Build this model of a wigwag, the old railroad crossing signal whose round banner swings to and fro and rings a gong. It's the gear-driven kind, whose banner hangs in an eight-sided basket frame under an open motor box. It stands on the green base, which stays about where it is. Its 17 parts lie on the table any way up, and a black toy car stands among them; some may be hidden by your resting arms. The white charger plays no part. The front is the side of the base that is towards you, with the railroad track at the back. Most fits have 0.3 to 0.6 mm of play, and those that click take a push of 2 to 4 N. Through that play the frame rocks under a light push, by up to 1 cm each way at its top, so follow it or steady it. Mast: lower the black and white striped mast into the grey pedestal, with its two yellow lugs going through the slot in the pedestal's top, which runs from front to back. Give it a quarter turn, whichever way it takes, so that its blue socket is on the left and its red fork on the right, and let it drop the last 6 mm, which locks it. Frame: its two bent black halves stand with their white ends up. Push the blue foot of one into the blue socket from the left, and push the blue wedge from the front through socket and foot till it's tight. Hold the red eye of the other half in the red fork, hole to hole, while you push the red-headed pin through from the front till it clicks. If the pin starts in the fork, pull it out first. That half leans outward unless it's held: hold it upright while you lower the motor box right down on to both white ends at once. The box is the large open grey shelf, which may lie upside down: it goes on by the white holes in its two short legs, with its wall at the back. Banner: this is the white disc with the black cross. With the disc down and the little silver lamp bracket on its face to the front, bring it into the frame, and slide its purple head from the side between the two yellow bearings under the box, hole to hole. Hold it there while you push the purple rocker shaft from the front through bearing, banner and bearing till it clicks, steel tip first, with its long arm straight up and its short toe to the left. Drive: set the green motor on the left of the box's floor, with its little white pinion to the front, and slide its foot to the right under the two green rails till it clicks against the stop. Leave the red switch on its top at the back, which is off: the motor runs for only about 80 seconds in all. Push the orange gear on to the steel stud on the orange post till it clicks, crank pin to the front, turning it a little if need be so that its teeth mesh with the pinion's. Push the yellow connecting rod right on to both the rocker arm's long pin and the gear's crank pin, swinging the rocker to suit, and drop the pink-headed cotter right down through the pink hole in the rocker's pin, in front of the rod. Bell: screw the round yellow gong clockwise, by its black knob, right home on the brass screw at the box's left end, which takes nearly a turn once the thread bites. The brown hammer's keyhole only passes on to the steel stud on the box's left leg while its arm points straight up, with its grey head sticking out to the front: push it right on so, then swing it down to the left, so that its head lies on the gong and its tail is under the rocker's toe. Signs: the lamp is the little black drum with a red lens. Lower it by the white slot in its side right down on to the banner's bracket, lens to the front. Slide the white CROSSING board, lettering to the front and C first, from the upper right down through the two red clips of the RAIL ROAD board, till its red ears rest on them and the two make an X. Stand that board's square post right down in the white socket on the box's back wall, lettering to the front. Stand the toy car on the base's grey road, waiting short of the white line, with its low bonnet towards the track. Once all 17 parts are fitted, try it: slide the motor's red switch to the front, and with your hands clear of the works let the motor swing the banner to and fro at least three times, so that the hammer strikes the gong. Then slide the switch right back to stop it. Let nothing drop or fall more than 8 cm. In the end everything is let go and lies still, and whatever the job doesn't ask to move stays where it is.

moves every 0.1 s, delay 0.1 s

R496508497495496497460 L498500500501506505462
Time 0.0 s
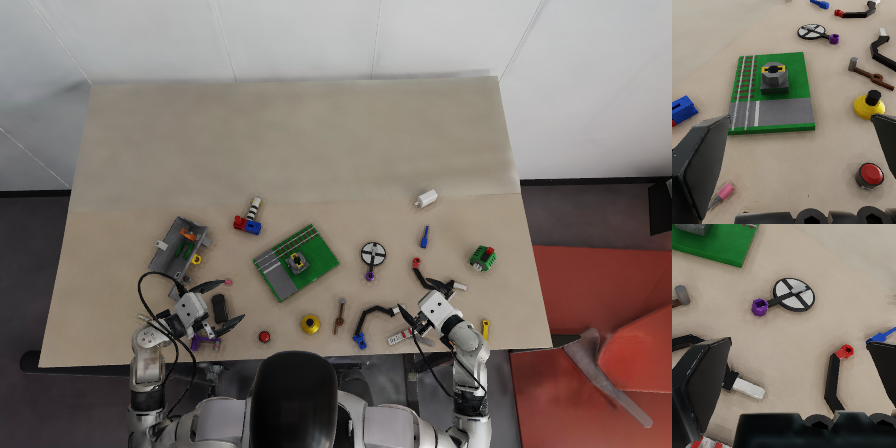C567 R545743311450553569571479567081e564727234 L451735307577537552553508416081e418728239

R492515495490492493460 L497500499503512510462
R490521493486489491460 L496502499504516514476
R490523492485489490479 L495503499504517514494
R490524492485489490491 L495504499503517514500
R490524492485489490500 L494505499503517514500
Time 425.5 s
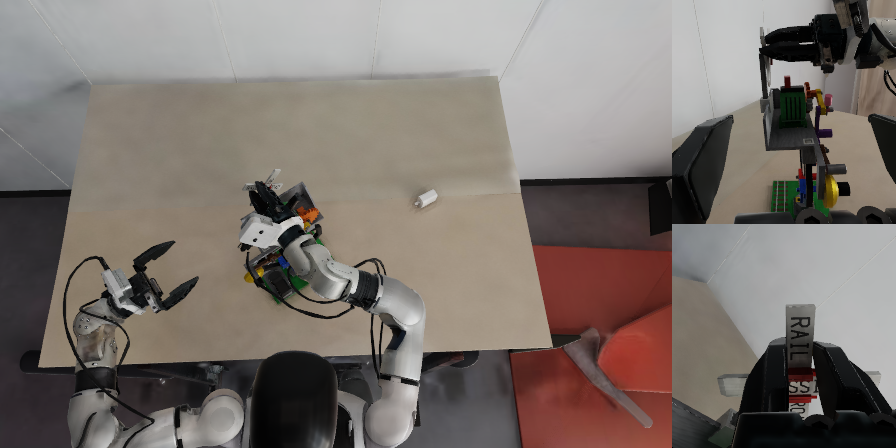C567 R464683346442504582557430543014e532693292 L439689314581488558559503419078e412690242

R500506500
R500505500
R499504499
R500503499
R500503500
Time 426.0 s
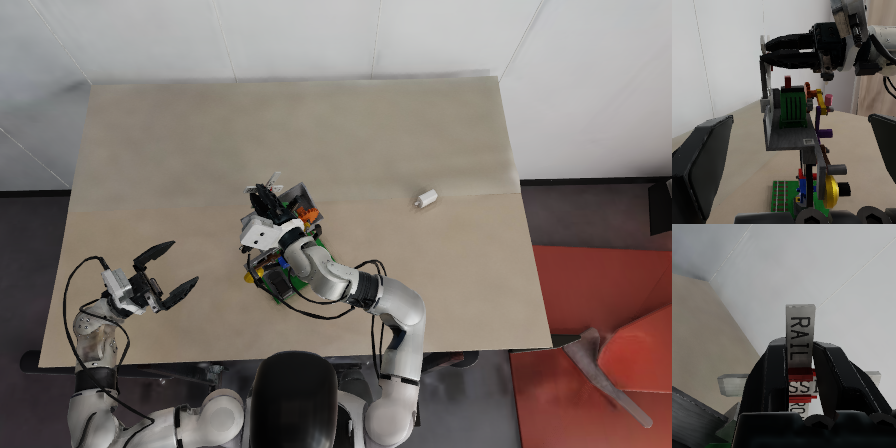C567 R464685346442504582557430544014e533694292 L439689314581488558559503419078e412690242

R500504500
R500504500
R500504500
R500503500
R500503500
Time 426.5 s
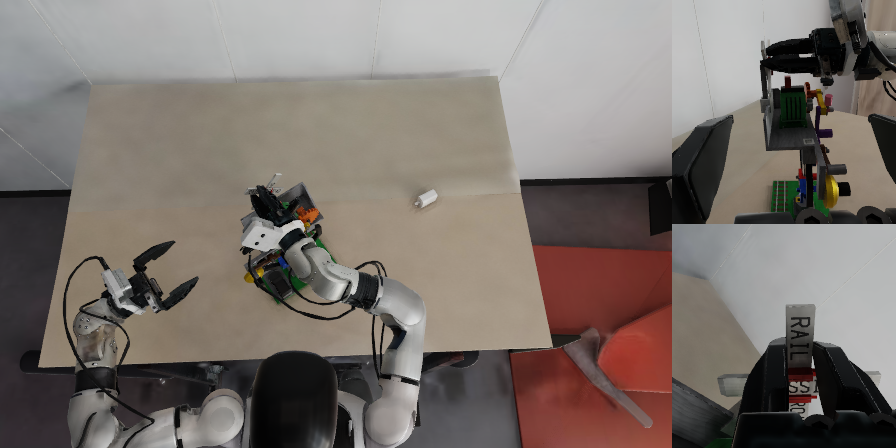C567 R464687346442504582557430544014e533695292 L439689314581488558559503419078e412690242

R500503499
R500503499
R500503500
R500503500
R500503500
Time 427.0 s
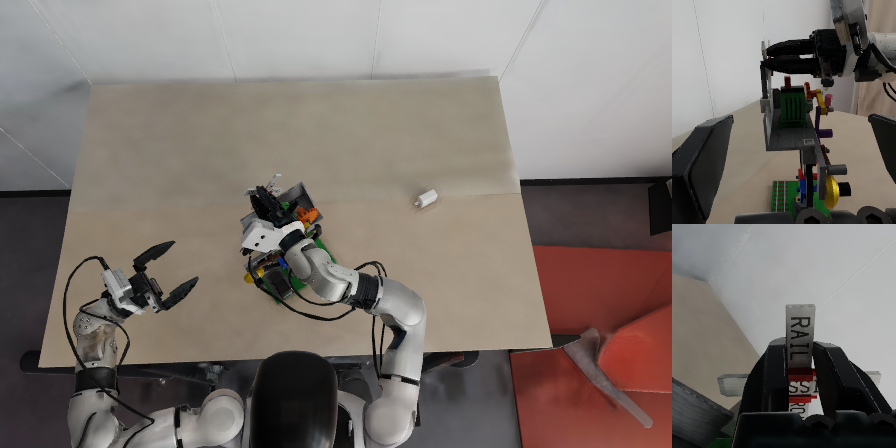C567 R464687346442503582557430543014e533695292 L439689314581488558559503419078e412690242

R500503501
R500503501
R500502500
R500502500
R500502500
R500502500
R500502500
R500500500
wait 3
R500500500500500500514
R500500500500500500509
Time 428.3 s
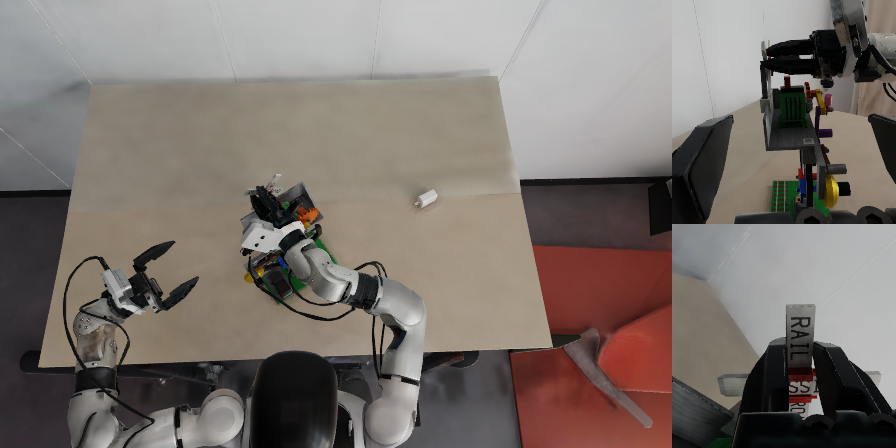C567 R464687346442503582557429543015e533695292 L439689314581488558559503419078e412690242

R500499499501500501506
R499495499
R499495499
R499496499
R499497500
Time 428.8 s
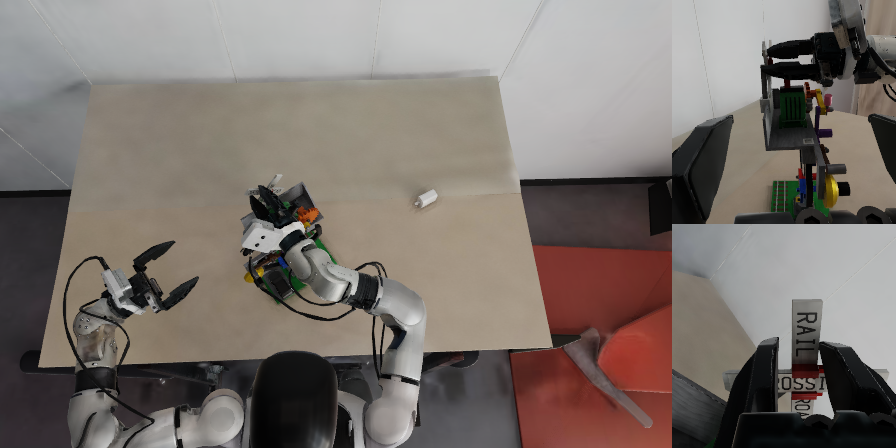C567 R464688346442504582557430543023e533696292 L439689314581488558559503419078e412690242

R499498499
hold
hold
hold
hold
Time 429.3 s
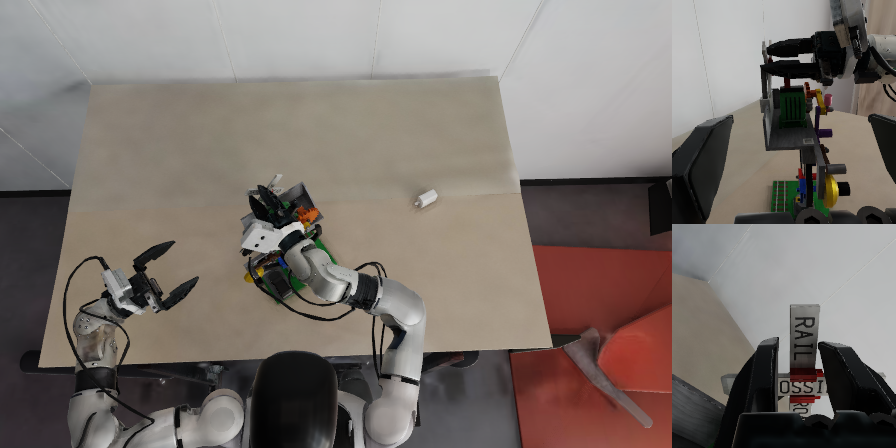C567 R464688346442503582557430543023e534695292 L439689314581488558559503419078e412690242

R507499491500500499505
R514498482501500498505
R517497476502498496500
R517496475504498493500
R514495479506497489500
R511495482508497485500
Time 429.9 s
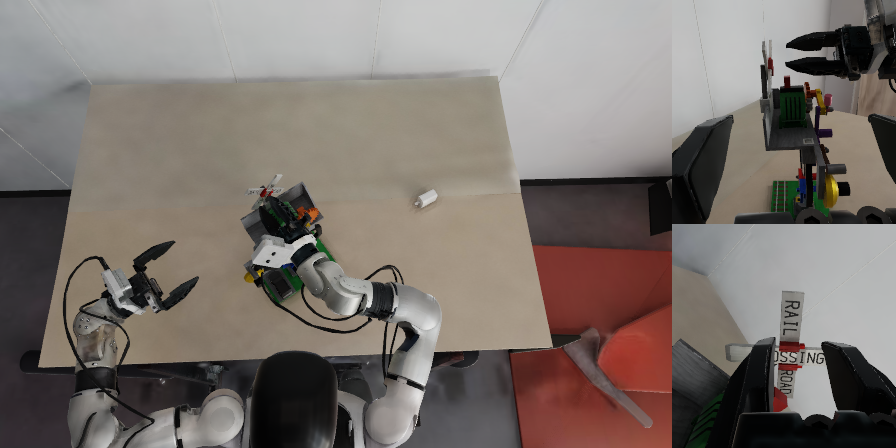C567 R470686338442503581551424540027e540694290 L439689314581488558559503419078e412690242

R507494486511496483500
R507497490512497481500
R508498493512497481500
R507498493512496481500
R507499495512496480500
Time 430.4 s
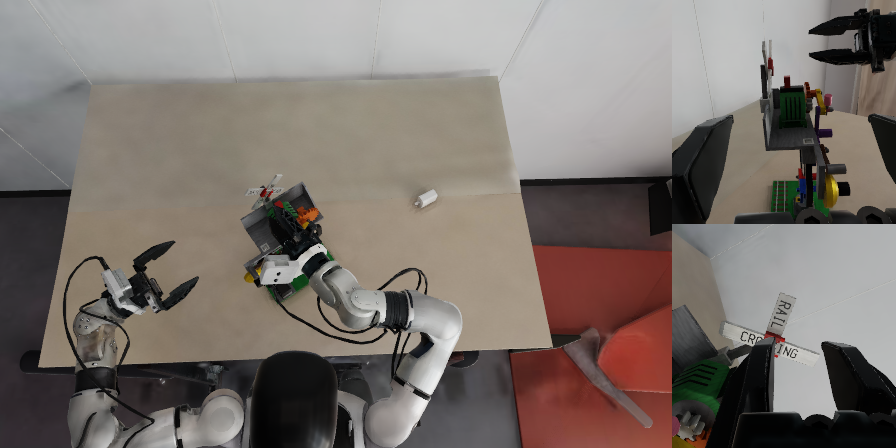C567 R474683332438505578527408527027e547686285 L439689314581488558559503419078e412690242

R506500495512497480500
R507501497512497480500
R507502497511497481500
R508502499512497481500
R507503499512497480500
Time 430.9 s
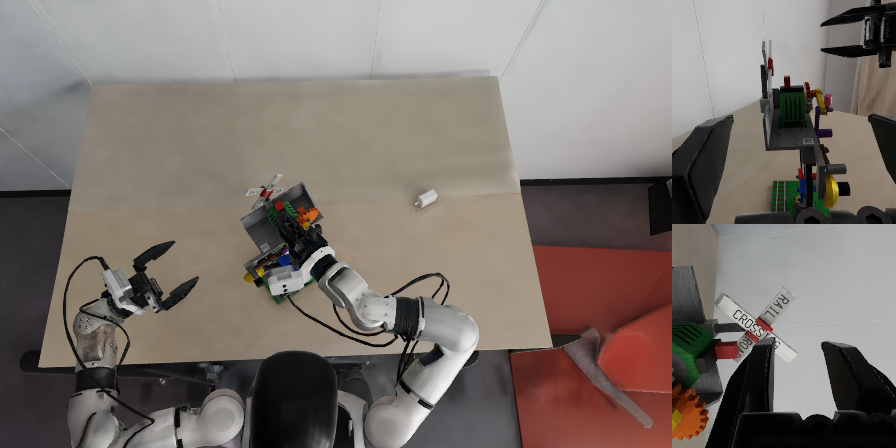C567 R477681329435510575495400508027e551679280 L439689314581488558559503419078e412690242

R506504501512498480500
R506504502512498480500
R508504504512498481500
R508504505512498481500e505500496
R507505505512498481500e503501498
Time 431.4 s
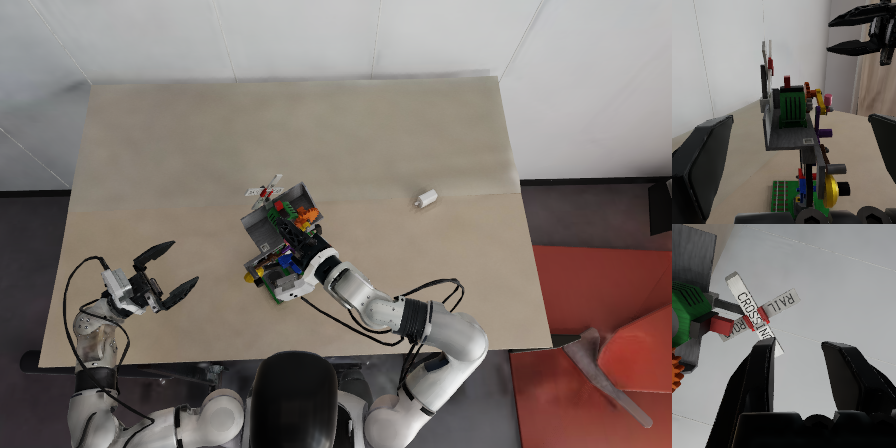C567 R479682328434515573465407488027e553676276 L439689314581488558559503419078e412690242

R507505506513499481500
R506504506513498481500
R507506507513499481500
R507507508512499481500
R507508509512499481500
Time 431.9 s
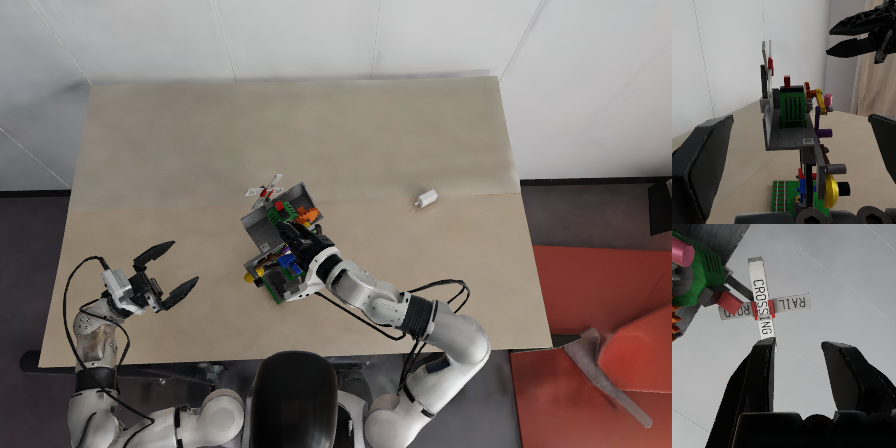C567 R480683329435519573444423470027e553675276 L439689314581488558559503419078e412690242

R506509510512499481500
R505510510512498481500
R504510511512498481500
R503510511513498481500
R503511512513498482500
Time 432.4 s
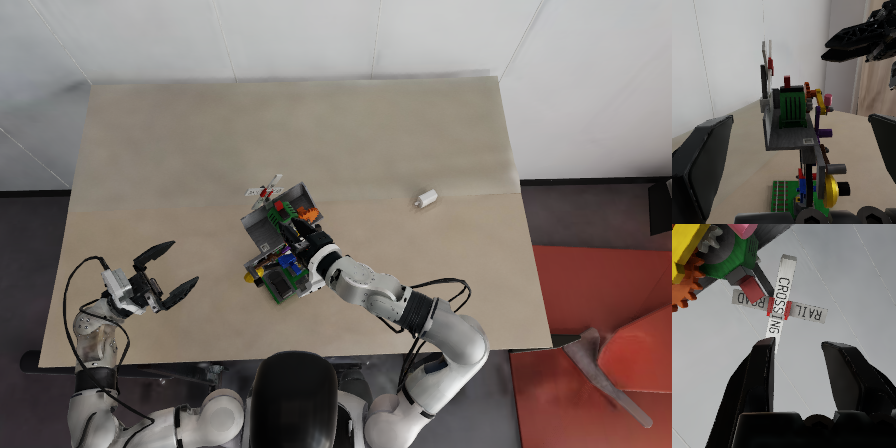C567 R482687331437525574426453452027e551673276 L439689314581488558559503419078e412690242

R503512512513499482500
R503512513512499482500
R502510512511499484500
R503508512508500488500
R503507510507500491500
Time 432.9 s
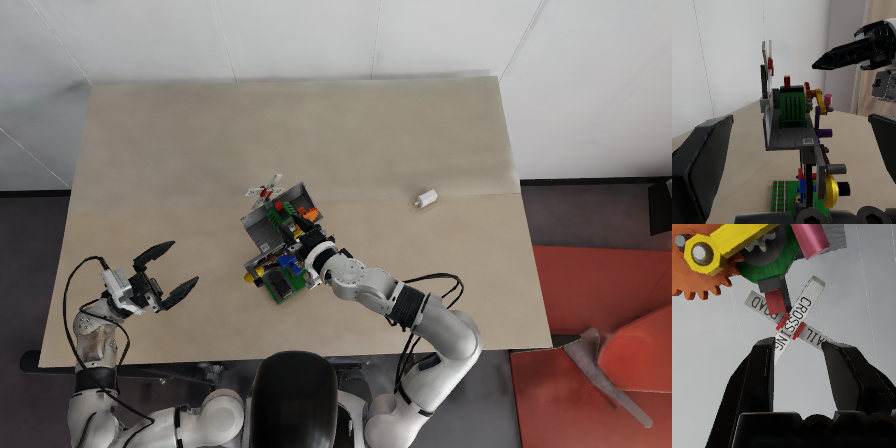C567 R481691335440528575420482443027e548672277 L439689314581488558559503419078e412690242

R503506510506501492500
R502506510506500492500
R502506510505500492500e496504505
R503504509505501493500
R503501507503501497500
